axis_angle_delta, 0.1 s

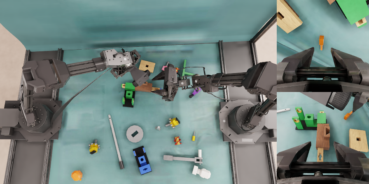R 158 -61 68, 7 85 -52, 100 -10 -1, 54. L 260 78 56, 24 12 -96, -68 73 -8, 40. Camera -159 -6 1039, 28 2 -96, 1 -100 -1

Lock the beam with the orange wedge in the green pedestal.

right position: 0.0 0.0 0.0; gripper: 5.4
left position: 0.5 -0.7 -1.4; rotation: 0.73 0.60 -0.33 4.5; gripper: 4.0
